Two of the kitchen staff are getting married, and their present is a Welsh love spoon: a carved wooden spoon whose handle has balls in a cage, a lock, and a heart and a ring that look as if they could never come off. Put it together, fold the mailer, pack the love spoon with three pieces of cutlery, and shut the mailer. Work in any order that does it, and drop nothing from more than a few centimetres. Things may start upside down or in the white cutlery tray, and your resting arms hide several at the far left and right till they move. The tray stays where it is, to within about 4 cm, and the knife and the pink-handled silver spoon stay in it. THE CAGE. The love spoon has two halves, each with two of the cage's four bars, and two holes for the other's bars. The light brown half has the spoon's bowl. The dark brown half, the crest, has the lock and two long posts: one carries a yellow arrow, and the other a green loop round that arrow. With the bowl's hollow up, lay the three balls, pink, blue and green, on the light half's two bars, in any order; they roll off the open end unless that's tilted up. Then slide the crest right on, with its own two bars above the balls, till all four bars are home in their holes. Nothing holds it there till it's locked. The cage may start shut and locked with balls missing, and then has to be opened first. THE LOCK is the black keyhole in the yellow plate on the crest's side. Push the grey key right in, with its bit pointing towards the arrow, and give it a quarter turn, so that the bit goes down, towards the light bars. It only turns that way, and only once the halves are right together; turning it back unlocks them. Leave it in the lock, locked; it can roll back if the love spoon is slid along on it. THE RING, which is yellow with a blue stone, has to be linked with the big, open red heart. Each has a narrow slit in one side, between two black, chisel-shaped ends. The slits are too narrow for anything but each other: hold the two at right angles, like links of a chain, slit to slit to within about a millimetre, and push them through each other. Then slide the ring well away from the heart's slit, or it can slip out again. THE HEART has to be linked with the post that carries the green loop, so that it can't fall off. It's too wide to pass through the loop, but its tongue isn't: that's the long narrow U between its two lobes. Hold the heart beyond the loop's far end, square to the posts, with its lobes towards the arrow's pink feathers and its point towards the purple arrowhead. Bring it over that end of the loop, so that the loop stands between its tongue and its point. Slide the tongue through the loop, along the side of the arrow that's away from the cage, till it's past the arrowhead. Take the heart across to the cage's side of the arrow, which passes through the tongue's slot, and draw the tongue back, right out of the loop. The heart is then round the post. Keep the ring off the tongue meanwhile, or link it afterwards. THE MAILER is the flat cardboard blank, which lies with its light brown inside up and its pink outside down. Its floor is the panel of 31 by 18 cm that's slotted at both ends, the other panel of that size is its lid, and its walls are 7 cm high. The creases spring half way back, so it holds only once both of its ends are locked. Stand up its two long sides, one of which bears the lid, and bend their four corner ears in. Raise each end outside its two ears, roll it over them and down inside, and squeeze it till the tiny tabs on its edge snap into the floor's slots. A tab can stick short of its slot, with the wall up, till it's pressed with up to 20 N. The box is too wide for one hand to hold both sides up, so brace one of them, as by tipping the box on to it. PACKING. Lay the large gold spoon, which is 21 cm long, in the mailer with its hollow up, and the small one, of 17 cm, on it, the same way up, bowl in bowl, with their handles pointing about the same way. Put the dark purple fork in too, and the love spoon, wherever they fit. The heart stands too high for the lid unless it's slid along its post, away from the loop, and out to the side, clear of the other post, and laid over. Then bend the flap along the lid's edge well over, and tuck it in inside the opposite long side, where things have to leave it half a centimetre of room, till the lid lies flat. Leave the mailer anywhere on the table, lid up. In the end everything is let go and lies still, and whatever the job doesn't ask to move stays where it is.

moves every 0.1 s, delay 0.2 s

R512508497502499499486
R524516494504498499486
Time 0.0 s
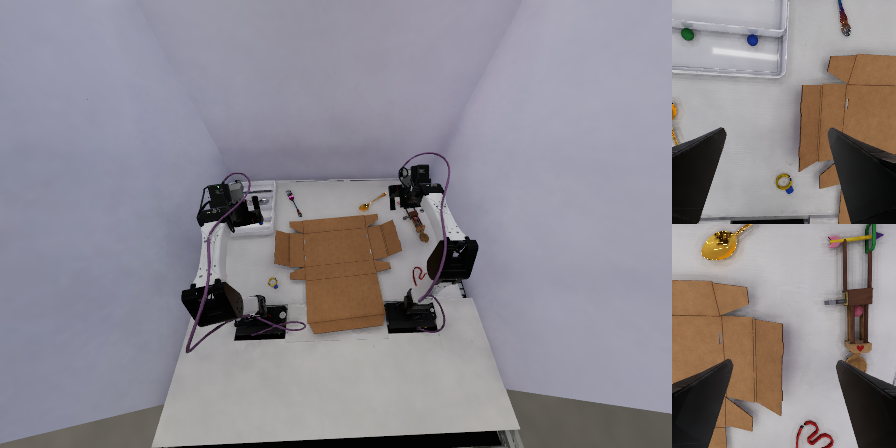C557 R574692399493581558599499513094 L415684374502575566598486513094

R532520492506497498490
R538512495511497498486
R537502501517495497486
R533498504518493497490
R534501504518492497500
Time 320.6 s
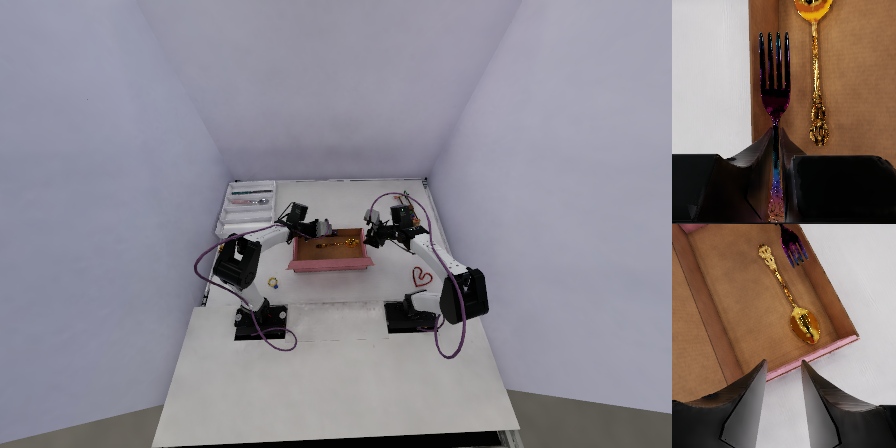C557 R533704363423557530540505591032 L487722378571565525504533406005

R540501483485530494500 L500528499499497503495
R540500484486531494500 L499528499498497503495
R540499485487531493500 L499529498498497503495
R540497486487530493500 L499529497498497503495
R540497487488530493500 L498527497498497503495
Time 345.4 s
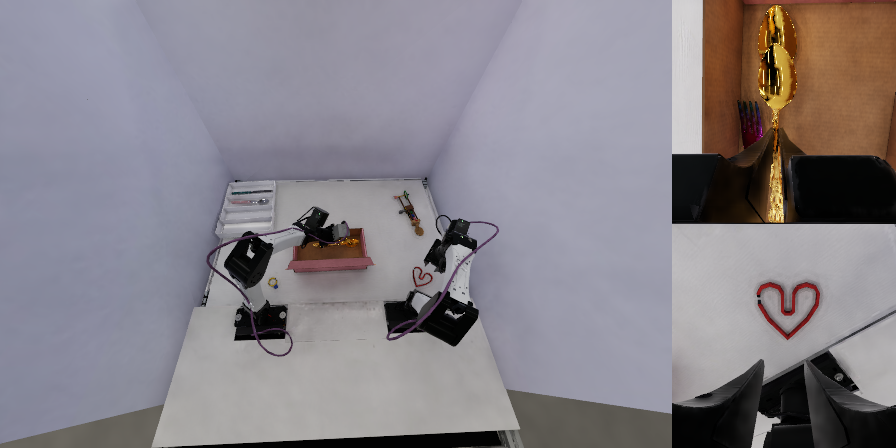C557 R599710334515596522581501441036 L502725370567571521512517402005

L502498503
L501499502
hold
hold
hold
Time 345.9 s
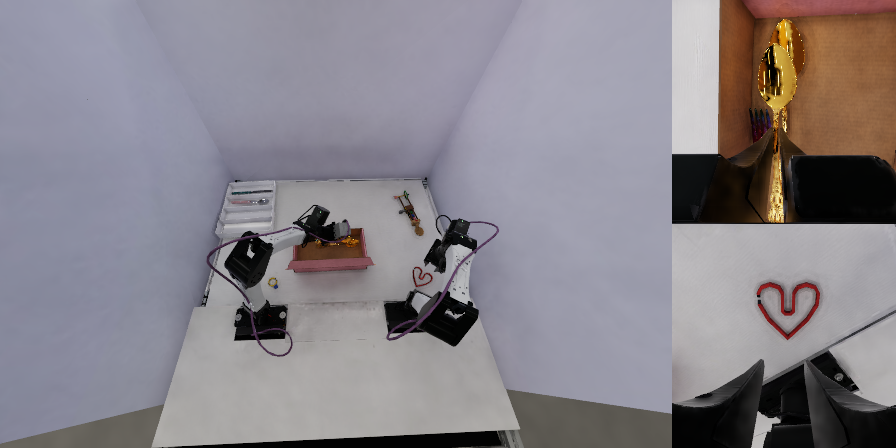C557 R599710334515596522581501441036 L504722372569569522510521403005

hold
L508507501
L515513501501500500496
L519516502
L517515503
L513510506502497498496
L510505508502496498496
L509504508502496498496
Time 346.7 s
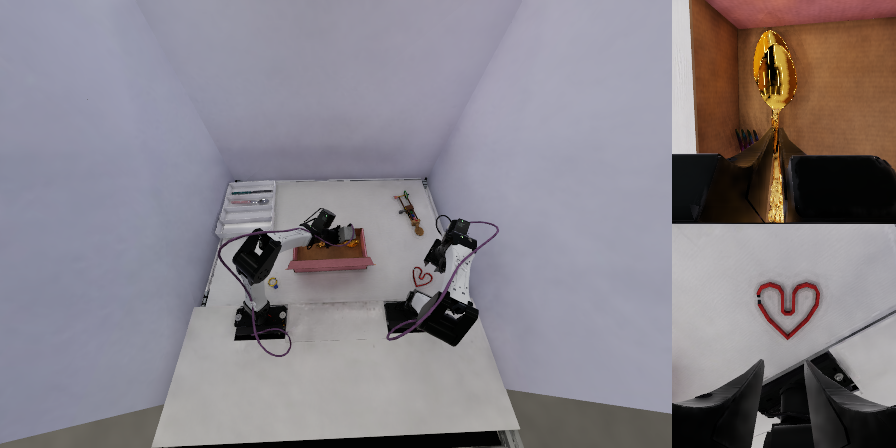C557 R599710334515596522581501441036 L509728371569570519506521402005

L508504506501496499496
L505503505501496499496
L502503505501496499496
L500504505501496499496
L499508504500496500496
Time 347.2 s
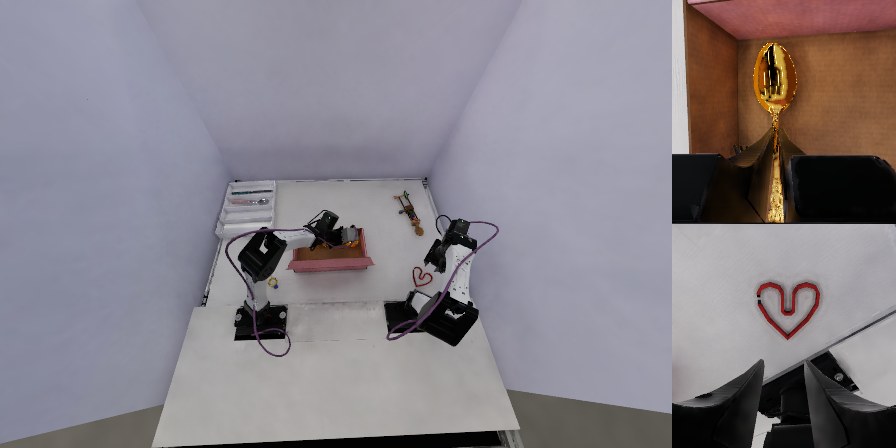C557 R599710334515596522581501441036 L513731372570569520506522403005

L498509503499496500496
L497508502499496500496
L497505501499497500496
L496503501499497500496
L495504500499497501496
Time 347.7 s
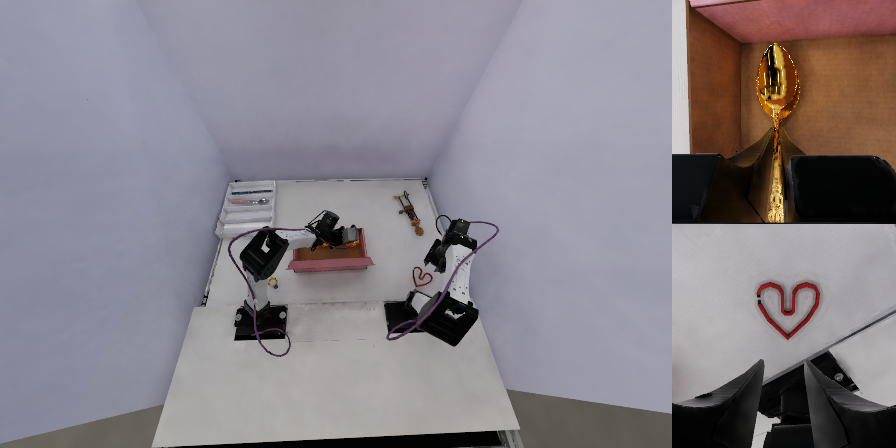C557 R599710334515596522581501441036 L514732373570568521507524403005

L496504500499497501496
L495504500499497501496
L495504500499497501496
L495504500499497501496
L495504500499497501496
L495504500499497501496
L496504499499497501496
L496504499499497501496
L496504498
L496504498
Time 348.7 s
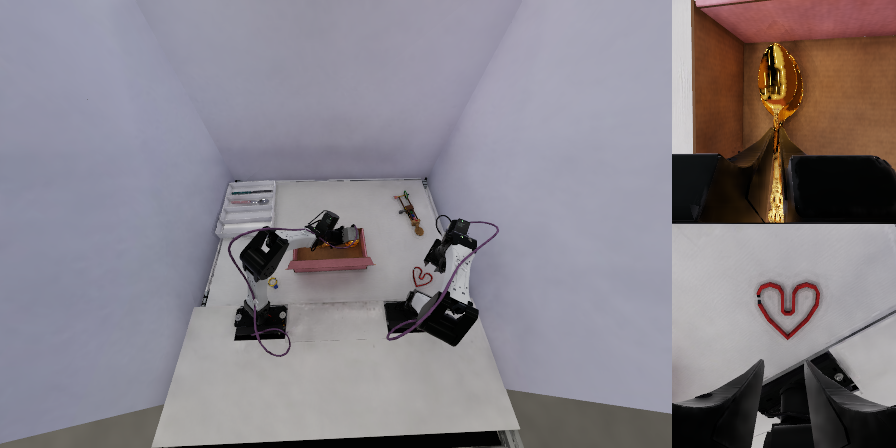C557 R599710334515596522581501441036 L513732374570568523508524403005

L497504497
L497504497
L497504497
L497504496
L497504496
L497504496
L497504497
L498503497
L498503497
L498502498
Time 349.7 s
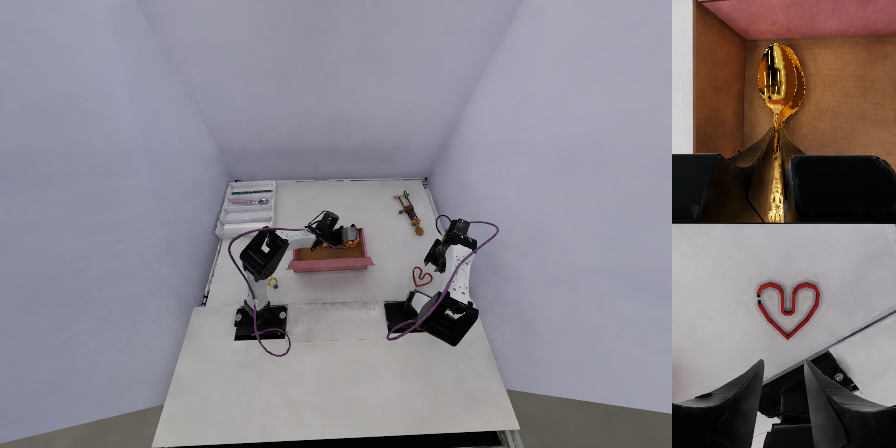C557 R599710334515596522581501441036 L513732374569568524510524403005

L499502498
L499502498
L499502498501499502496
L500503498501499503496
L500503498502499504496
L500502498501499503496
L498502499
L498502500
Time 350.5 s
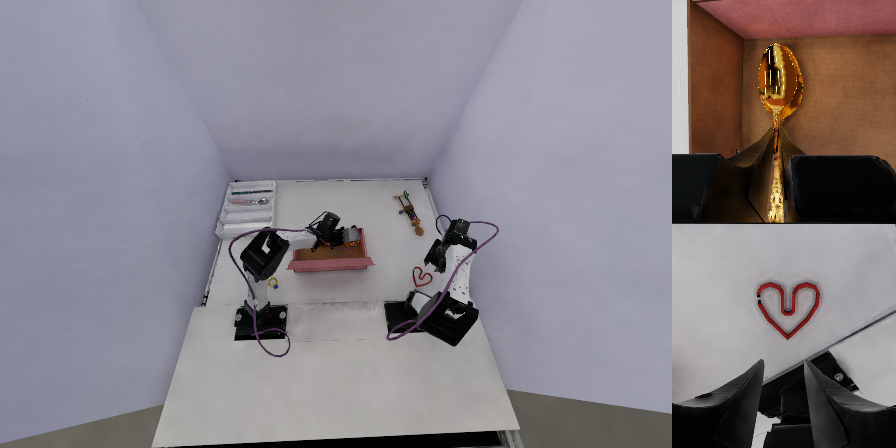C557 R599710334515596522581501441036 L513732373568569525510525404005

L498501499
L498501499
L498501499
L499501499
L498501499
L498501499
L499501499
L499501498
L499501499
L499501499
L499501498
L499501498
L499501498
L499501498
L499501498
L499501499
L499501499
L499501499
L498501499
L498501499
L499501499
L499501499
L499501499499500500514
L499501499499500500509
L499501499499500501508
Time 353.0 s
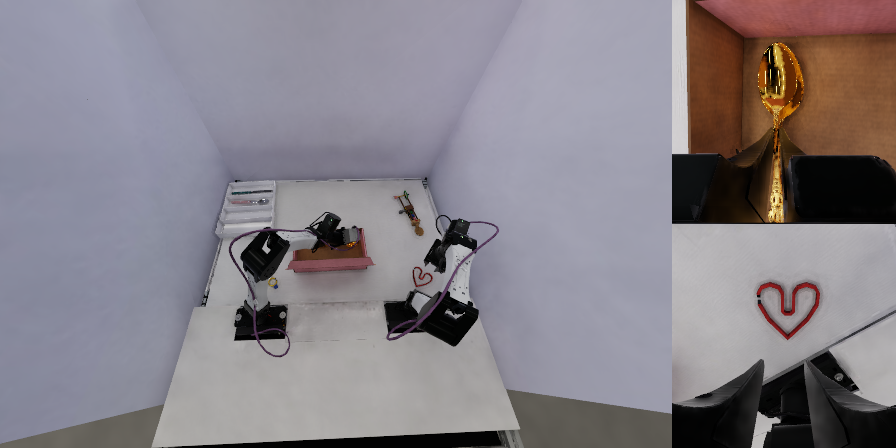C557 R599710334515596522581501441036 L513733373567570526510526404005

L499501499
hold
hold
hold
hold
hold
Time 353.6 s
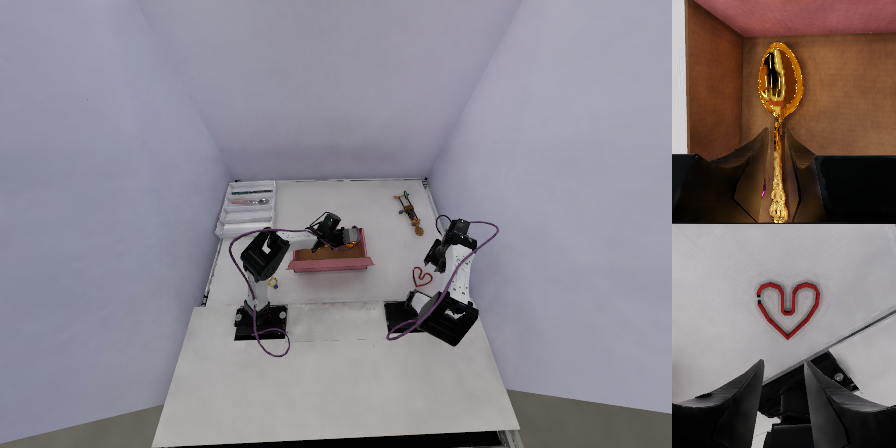C557 R599710334515596522581501441036 L513733373567570526510526404014

hold
hold
L501498501
L501498501
L501498502
